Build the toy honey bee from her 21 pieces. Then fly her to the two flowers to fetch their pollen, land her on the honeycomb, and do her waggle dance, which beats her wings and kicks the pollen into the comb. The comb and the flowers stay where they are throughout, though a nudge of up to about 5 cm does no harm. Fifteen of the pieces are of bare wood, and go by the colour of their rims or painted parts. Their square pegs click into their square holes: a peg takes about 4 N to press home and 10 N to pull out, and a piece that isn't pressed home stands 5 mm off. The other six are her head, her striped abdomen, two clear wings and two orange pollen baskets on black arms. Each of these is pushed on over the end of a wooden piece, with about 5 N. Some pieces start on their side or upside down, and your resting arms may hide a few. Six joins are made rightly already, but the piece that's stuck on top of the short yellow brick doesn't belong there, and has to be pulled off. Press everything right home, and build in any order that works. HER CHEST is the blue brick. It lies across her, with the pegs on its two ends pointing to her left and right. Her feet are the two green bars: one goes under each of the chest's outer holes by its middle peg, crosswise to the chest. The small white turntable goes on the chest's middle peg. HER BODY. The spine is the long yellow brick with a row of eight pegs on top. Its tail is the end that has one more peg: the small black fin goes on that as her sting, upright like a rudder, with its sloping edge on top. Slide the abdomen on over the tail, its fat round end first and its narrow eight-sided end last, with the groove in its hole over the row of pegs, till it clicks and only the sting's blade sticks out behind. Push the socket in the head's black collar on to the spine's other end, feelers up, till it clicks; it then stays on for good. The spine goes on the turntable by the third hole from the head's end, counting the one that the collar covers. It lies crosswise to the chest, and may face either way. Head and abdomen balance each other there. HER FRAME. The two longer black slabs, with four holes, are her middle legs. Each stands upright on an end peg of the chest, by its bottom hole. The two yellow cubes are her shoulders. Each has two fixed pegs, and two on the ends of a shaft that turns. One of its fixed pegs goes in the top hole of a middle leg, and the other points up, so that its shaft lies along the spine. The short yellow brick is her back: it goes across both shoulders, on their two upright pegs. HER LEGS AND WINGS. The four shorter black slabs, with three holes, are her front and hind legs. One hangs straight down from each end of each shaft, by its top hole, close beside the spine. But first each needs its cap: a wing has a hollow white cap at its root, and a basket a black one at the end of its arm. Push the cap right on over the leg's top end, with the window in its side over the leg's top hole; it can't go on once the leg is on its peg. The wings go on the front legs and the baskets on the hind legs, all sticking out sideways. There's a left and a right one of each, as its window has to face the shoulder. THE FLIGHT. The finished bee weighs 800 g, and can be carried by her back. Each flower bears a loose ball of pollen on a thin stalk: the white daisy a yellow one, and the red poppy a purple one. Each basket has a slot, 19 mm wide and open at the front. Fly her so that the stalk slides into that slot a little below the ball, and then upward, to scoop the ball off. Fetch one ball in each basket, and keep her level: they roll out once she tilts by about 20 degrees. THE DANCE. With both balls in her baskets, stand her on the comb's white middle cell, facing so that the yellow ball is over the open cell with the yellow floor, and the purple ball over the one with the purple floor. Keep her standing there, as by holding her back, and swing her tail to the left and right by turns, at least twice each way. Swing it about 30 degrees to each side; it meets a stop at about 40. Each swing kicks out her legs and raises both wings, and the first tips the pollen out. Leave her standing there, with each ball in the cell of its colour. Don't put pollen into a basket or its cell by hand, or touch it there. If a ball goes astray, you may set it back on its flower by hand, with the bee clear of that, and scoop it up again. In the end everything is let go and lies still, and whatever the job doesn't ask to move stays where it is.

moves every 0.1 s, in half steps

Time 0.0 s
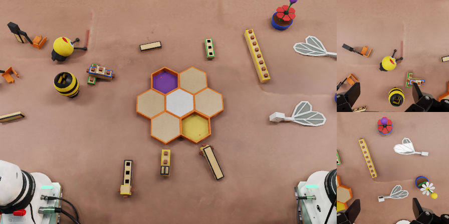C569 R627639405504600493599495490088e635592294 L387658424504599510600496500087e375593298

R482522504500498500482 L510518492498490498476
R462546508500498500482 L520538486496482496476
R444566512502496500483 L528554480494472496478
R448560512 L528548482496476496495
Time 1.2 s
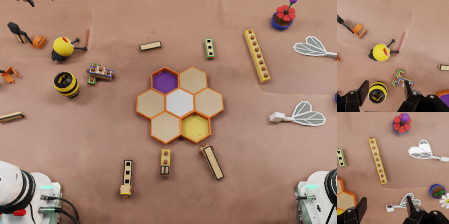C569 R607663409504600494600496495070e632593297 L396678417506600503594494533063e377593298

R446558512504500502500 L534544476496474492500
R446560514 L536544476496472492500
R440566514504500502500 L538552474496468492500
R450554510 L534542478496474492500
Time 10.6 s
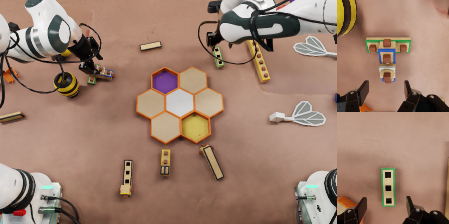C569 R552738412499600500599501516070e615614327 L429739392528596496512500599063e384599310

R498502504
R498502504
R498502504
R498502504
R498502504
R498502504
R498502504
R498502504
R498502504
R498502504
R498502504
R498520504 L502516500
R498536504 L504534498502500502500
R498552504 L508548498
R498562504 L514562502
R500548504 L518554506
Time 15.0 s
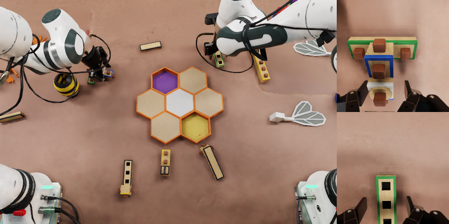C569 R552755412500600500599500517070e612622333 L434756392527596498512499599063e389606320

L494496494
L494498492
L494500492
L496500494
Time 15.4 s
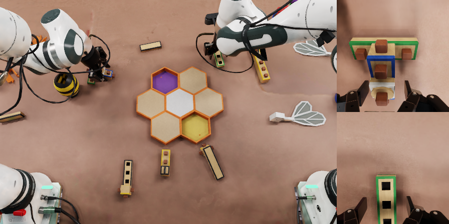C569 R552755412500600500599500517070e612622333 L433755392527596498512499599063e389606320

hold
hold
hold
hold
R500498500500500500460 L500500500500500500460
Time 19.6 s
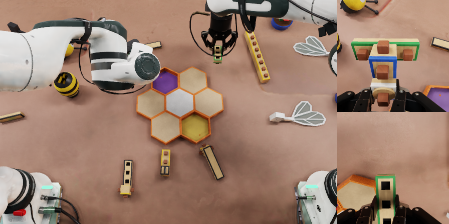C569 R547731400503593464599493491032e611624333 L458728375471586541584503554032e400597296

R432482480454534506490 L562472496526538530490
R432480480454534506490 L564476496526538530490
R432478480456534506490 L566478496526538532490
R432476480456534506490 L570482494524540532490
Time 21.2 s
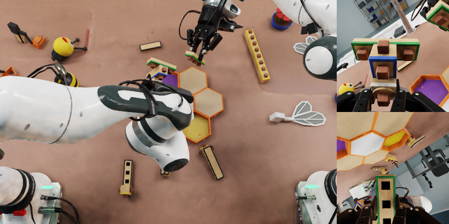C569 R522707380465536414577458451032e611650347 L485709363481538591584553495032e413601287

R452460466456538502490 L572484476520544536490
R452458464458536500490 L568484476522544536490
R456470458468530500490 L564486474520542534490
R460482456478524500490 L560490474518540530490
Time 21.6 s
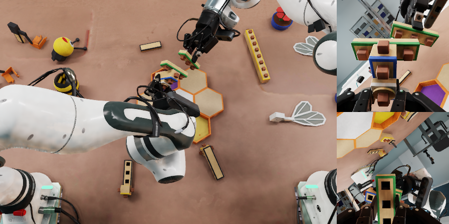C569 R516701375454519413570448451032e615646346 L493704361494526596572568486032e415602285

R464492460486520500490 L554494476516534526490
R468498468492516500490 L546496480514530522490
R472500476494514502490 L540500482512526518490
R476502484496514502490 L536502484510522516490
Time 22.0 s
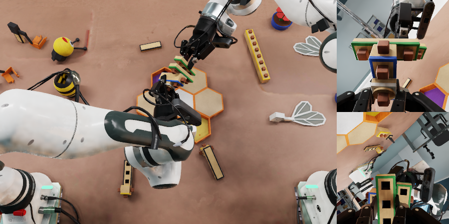C569 R513700368452515414568444452032e615640344 L498702358504519598562577482032e415601284

R478502490498514504490 L534502484508520514490
R478504492498514504490 L534502484508518512490
R476504492498514504490 L534502482506520512490
R476504492500512506490 L532502482506520512490
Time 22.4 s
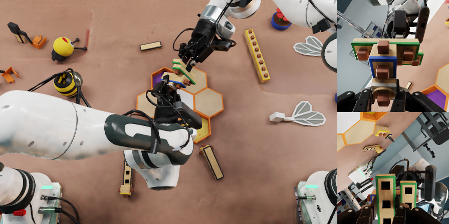C569 R511701365451515414567443452032e615638344 L500701358508517598557580482032e415601284

R478504496500512506490 L528504484506516510490
R482502502500512506490 L524506484504514506490
R484504506500512506490 L522506486502512504490
R484504508500512506490 L520506488502512504490
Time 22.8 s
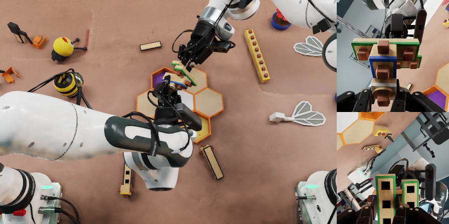C569 R511701364452515414567443453032e615637343 L500701357510516598555581481032e415601283

R484504508500512506490 L520506488502510504490
R484504510500512506490 L520506488502510504490
R490504506502510506490 L516508488502508502490
R496502504502508504490 L512508492500506502490
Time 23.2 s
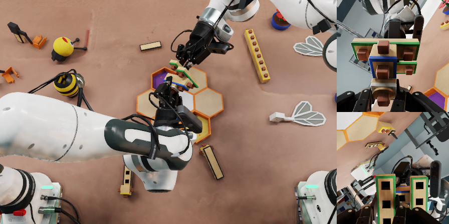C569 R509701365448514416566444450032e615637343 L502700356513515598553582481032e415601283

L508508496
R502496502 L506508500
R502496502 L504506502
L504506504
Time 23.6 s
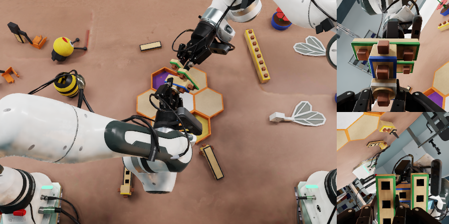C569 R509701365446514417565445448032e616635343 L503701355514515598553583480032e415602283

L502504504
L502502504
L502502504
L502500504
L502500504
L502500504
L502500504
L502500504
L502500504
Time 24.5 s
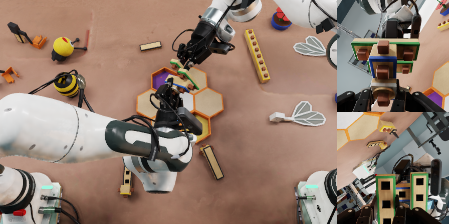C569 R509701365446514417565445448032e616635343 L503701355514515598553583480032e415602283

hold
hold
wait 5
R492500498500498502490
R488500494
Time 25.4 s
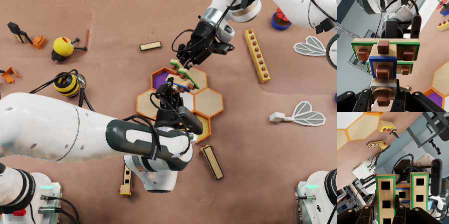C569 R509701365446514417566445448032e616635343 L503701356514515598553582480032e416602283

R486500494
R486500496
R490498498
R494498500
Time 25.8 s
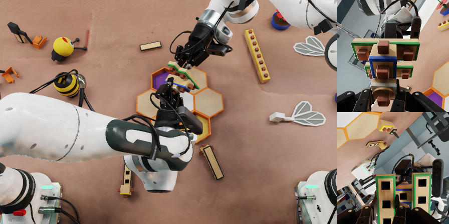C569 R507701363447514416566445449032e615635342 L503701356514515598553582480032e416602283

R496498502
R496498502
R496498502
R496498500
R496498500
hold
R498500500
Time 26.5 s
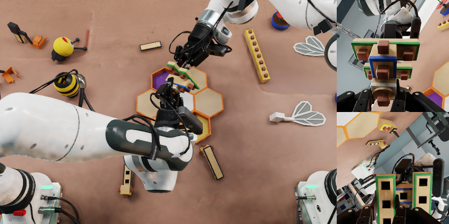C569 R506701363447514416566445449032e615635342 L503701356514515598553582480032e416602283

hold
R498500500
hold
R498500498
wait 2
R498500498
R498502498
R498502496
R498502496
R498500494
R498500494
R498500494
R498500494
R498500494
R498500494
R498500494
R498500496
R498500496
R498500496
R498500496
R496502492 L496500496
R494502490500498500490 L494500490
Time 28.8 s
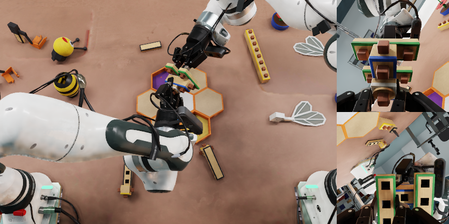C569 R505701362447513416567445449032e614636342 L503702356514515598553582480032e416602283

R488504480500494502490 L502496504
R480504466498488506490 L510488518502500498490
R476504460500490502490 L514486526
R474506458502492498490 L516484532
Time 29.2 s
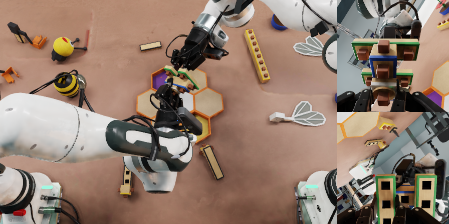C569 R504702360448513416568446450032e614636342 L503702355514515598552583480032e416602283

R476504460498498494490 L518480534
R476504460494502494490 L518480534
R476504460492498498490 L518480534
R478502460490496500490 L518480534
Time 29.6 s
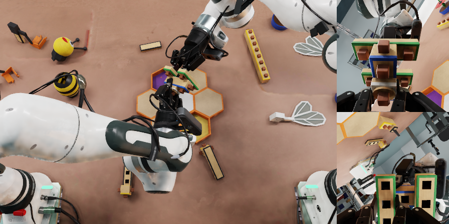C569 R504702360447513416567446450032e614636342 L502702355514516598552583480032e416602283

R486498472494494500490 L516482528
R492496480498496498490 L512484520
R492496482 L512484520
R496496488 L510488514
R500494494500498498490 L508490510
R504494500 L506490506
R506494504 L504492502
R510492510500500498490 L502494498500500498490
R512492514 L500496494
R514492518 L498498492
R514492518 L498498492
R514492518 L498498492
R514492518 L498498492
R514492518 L498498492
R514492518 L498498492
R514492518 L498498492
R514492516 L498498492
R512494516 L496500492
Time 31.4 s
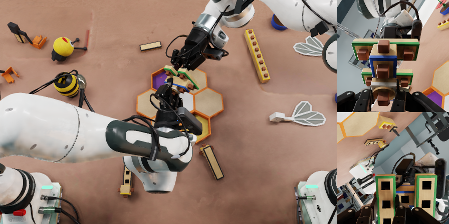C569 R504702360447512416568446450032e614636342 L503702355514515598552583480032e416602283

R512494516 L496502492
R512496516 L496502492
R508496512 L496500494
R506498508 L498500496
R502500504500500500490 L498500498
R500500500 L500500500
R500500500500500500514
R500500500500500500513
R500500500500500500513
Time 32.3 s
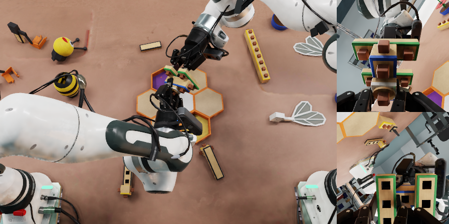C569 R504702360447512416568446450036e614636342 L503702355514515598553583480032e416602283

R500500500500500500508
L496500504
L494500508
L494500508
L494500508
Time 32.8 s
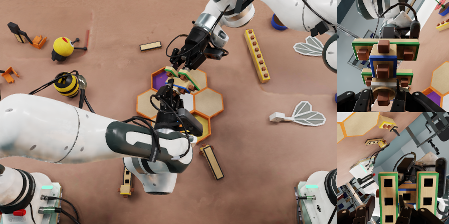C569 R504702360447512416568446450045e614636342 L503702355514516598552583479032e416602283

L496500506
L496500504
hold
R508500512 L500506500492490492490
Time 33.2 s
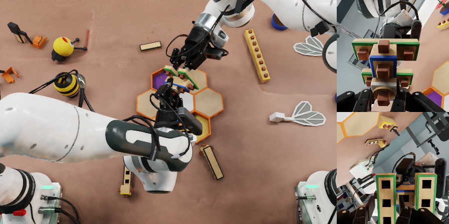C569 R504702360447512416568446450045e614636342 L503702355514516598553582480032e416602283

R518498526 L502514500482480484490
R526496542 L506520500474470478490
R534494552 L512524500468466474490
R542494554 L516530500466464472490
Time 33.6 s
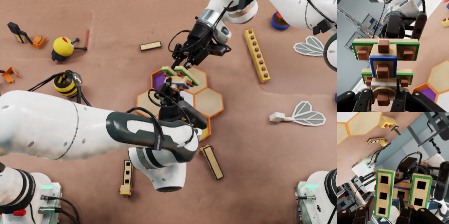C569 R506700365445512417567447448045e615637343 L502703356503525597564574479032e416602284

R546498552500496496500 L518538498466464472490
R566500540508494492500 L518542498466464474490
R584500528516494486500 L518546496468464474490
R574500514516494486500 L518544494476472482490
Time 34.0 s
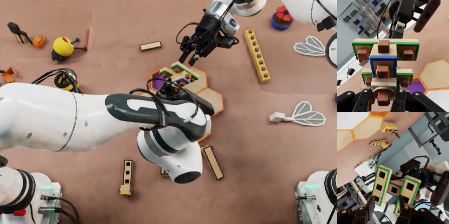C569 R514699372445515418566447446045e618637344 L502705356492540591577561480032e416602285

R584492504522494484500 L518542494476474484490
R596488492526494480500 L518544490476476484490
R600490482526494480500 L518542490476476484490
R582492478522494484500 L518542492474472480490
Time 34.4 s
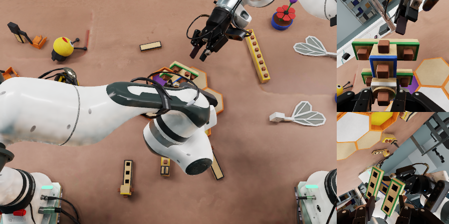C569 R523697374447525419563448442044e621630341 L503708356486550585584552484032e417604287

R558498478516494490500 L518544492470468478490
R536508478510494492500 L520546492468466474490
R524514482508496494500 L522546492466464474490
R520518486506496496500 L522546492466464474490
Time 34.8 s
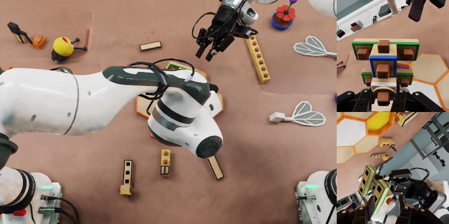C569 R527696373448529419562448442044e623625339 L503711356480564574592538491032e417604290

R520516488508496496500 L524546490466464474490
R516510492508498496500 L524546488466464472490
R512504496506498498500 L526548488464464472490
R506498498 L524546486464464474490
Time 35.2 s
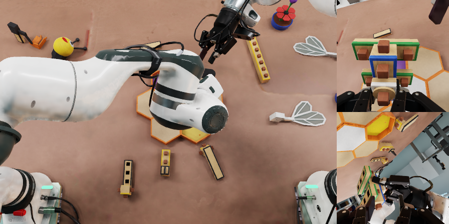C569 R529697372449531419562448441044e623624338 L505715356479578559597524503032e417605293

L524546488464464474490
L526544486466462474490
R496504500 L526546486466462474490
R496506500 L528544484466464474490
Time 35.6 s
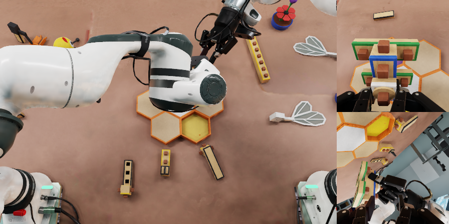C569 R530697371450532420562449441044e623623337 L506718356481589542598512518032e416606297

R496504500 L528544484464464472490
L528544484464464472490
L526542486464464472490
R498500504 L526540486464464474490
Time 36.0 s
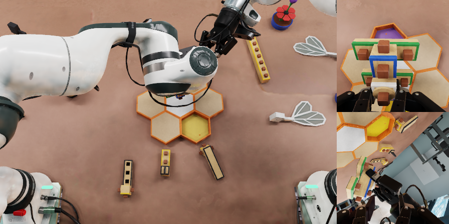C569 R530697371450532420562449441044e623623337 L508722356489596524594502534032e414606301

R498500504 L524540484464464474490
L524542480464464474490
L524542480464466472490
L522542478464466472490
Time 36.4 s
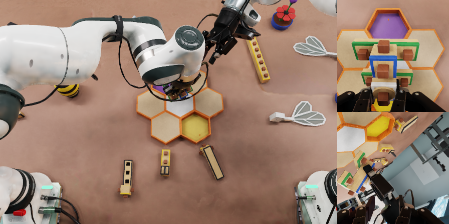C569 R530697371450532420562449441044e623623337 L510725356500600508585496552032e413607305

L518540478464468472490
L516538478464468474490
L516538478464470472490
R498500504 L518536478464470472490
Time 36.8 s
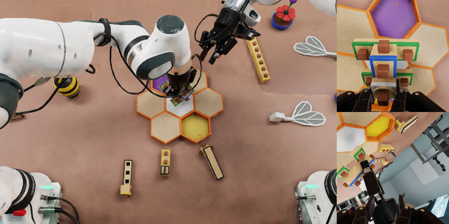C569 R530697371450532420562449441044e623623337 L512729356514599493573494568032e410608309

R498500504 L518536478464470472490
R498498504 L518536480464470472490
R498498504 L518536480466470470490
R498496502 L518538482468474474490
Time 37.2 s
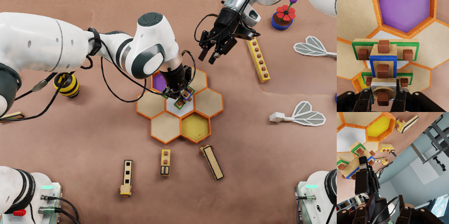C569 R529698372450532420562449441044e623624337 L513732356530594482560496580032e407609314

L516542480472478476490
L516546480480486484490
L516546480486492488490
L516542480490498492490
